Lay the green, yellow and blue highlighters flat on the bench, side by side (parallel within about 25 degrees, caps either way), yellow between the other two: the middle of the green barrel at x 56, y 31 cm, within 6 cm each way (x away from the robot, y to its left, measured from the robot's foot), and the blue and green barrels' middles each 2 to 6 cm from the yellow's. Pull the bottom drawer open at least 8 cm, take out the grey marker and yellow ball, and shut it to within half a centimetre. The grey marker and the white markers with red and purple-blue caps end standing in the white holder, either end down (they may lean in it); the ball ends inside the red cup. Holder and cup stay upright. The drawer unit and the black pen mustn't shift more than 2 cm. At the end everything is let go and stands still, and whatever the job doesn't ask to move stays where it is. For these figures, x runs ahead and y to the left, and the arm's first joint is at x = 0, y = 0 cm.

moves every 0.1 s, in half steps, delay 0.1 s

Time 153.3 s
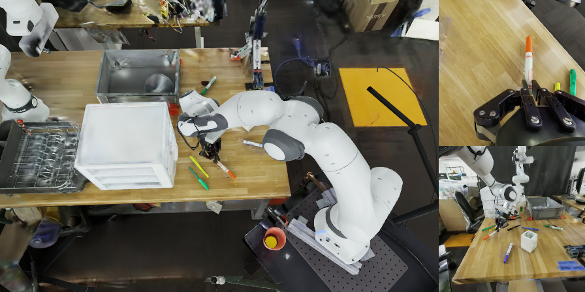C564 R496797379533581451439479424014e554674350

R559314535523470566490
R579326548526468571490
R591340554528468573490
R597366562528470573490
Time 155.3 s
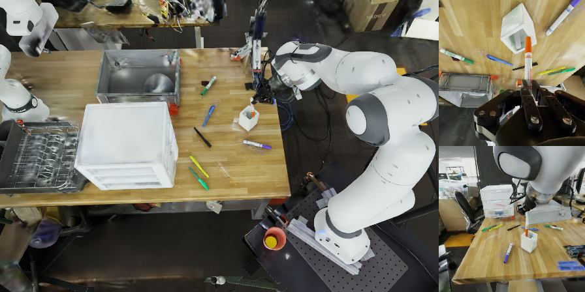C564 R536754429436577492511499401013e599634339

R478476514502494512490
R484480512502496510490
R492490510502498506490
R498498506
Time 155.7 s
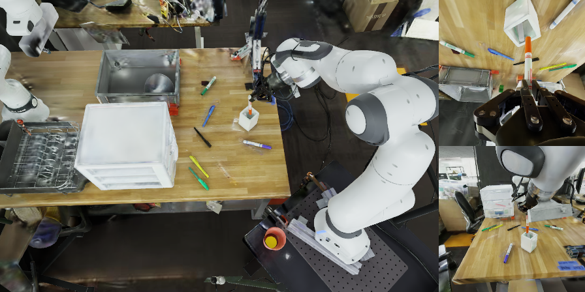C564 R534750430433574491514500401013e599635339

hold
hold
hold
hold
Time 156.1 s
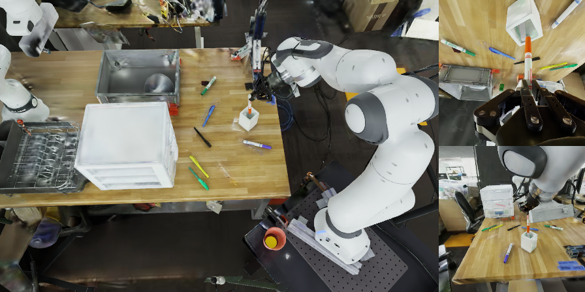C564 R534751431433573491514501401013e599635340

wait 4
R504502502
R504506504502498500490
R504516506504496500490
R504526508504494500490
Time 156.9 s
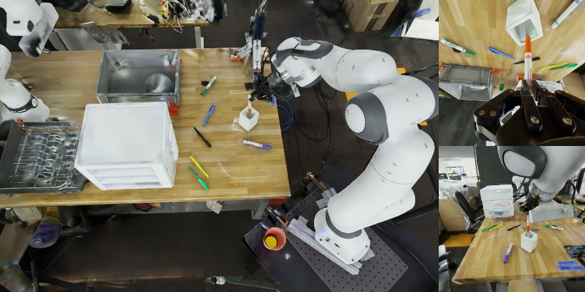C564 R534751431432573491514501401013e599635340

R504536508
R504542510
R502548510
R502550510
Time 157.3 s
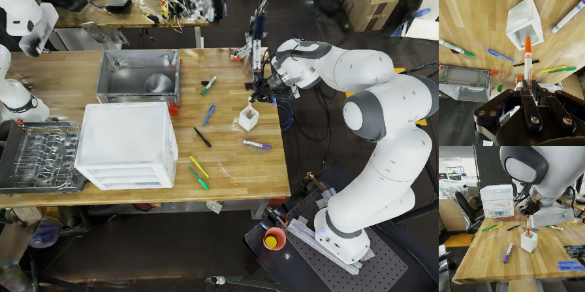C564 R535755431432573490517502401013e598637343

R502554510
R504556510
R504558510
R506560510
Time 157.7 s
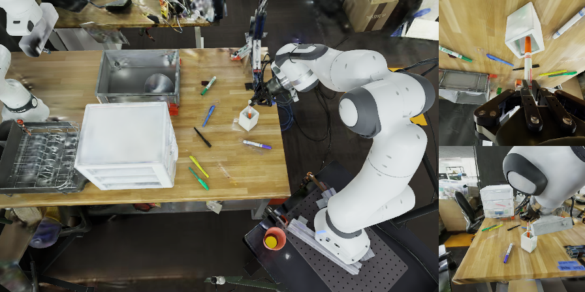C564 R535762431432573489517501401013e598639347

R506560510
R506560510
R506556508
R506552506
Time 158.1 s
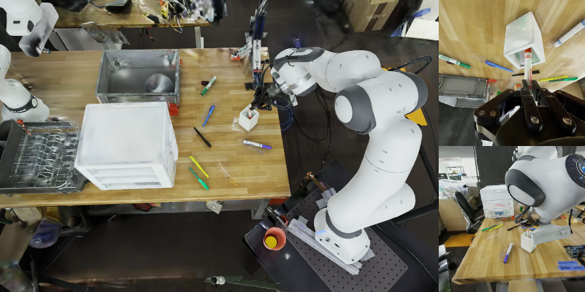C564 R536769431432573489517501401013e597642351

R508544504
R508538502
R508530502
R506524502
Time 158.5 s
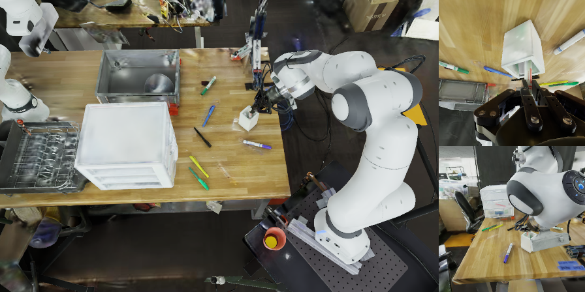C564 R537775430432572489517501401013e597644353

R506516504
R504514504
R504514504
R504514504
R504514504
R504514504
R504514502
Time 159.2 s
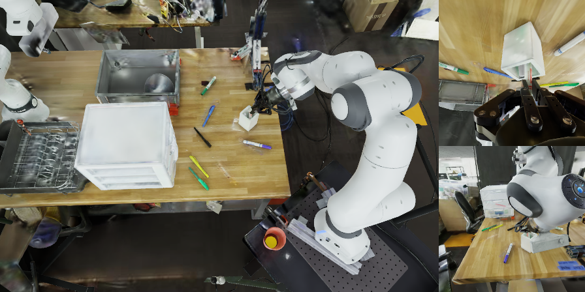C564 R537776430432572490517502401013e597645354

R506514502
R506514500
R506512500
R506512500
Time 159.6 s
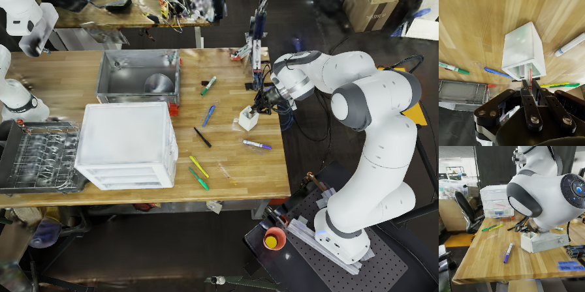C564 R537776431432573490517502401013e597645354

R504502498
R500490498
R500490498502500498514
R502490498502500498511
R502490496502500498511
R500490494
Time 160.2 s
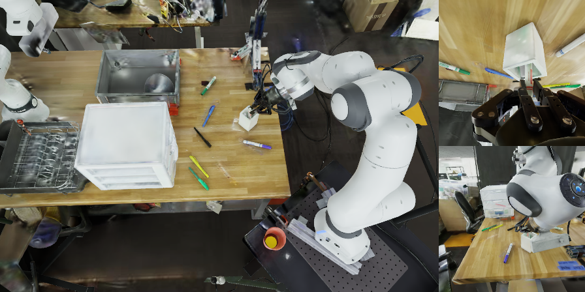C564 R537776431432573491516503401022e597645354

R506482494
R514474494
R516450498502492494500
R518430498506486490500
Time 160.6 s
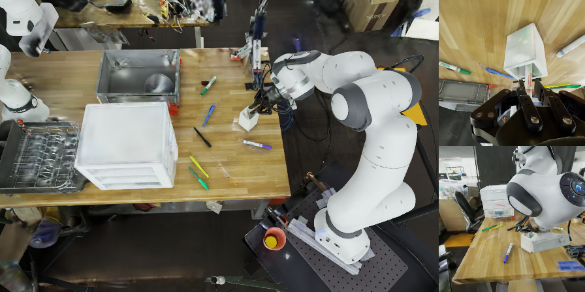C564 R537776432433573491516504401025e597644353

R496408500510476482515
R472396501511468476515
R428406502513458468513
R394422504517452464500
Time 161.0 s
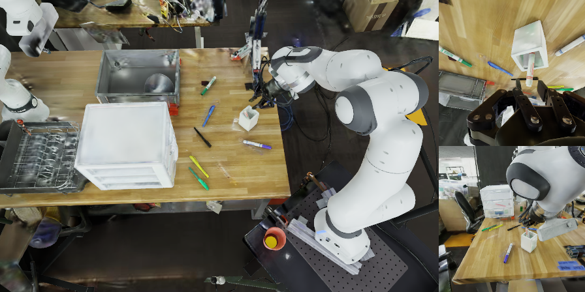C564 R536765434440579490529510405038e596641349

R366464509519450460500
R354500515519450458500
R356546525521450456500
R359580537523450456500
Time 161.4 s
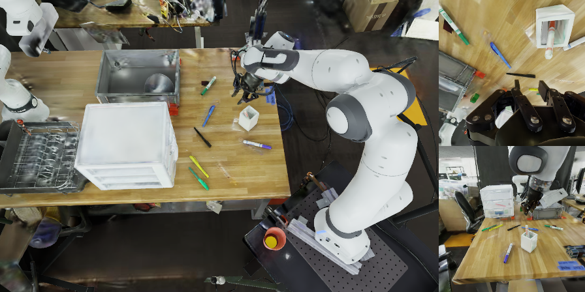C564 R516757433458590486556514419040e588642347

R373610543523450456500
R383628548525452455500
R405630550525456457500
R421626548523460460500
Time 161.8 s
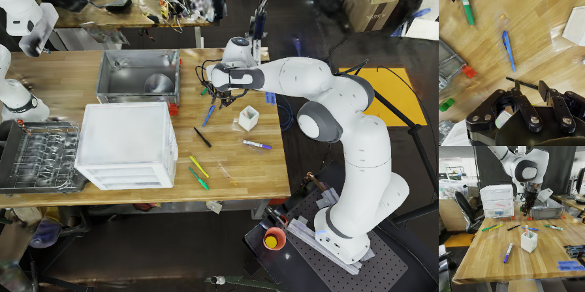C564 R496771435480597490579510440040e573656353

R447606543521468464500
R465588539517474470500
R485552532512486478500
R499522528508494484500
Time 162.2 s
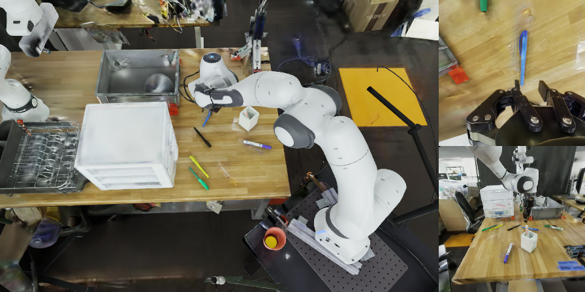C564 R486788437494600497590504457040e562671357

R507500524506500488500
R510490520504502488500
R510488514504502488500
R510492510504502490500
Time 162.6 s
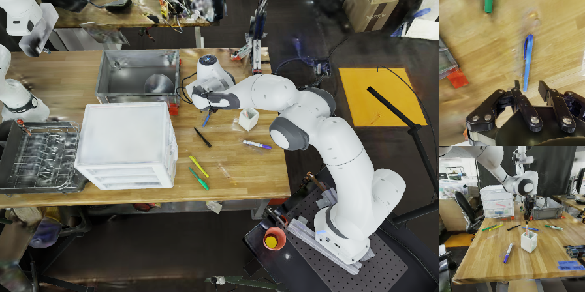C564 R485790439496600498591503459040e560676358

R506496508504504492500
R504502502502504494500
R502504500
hold
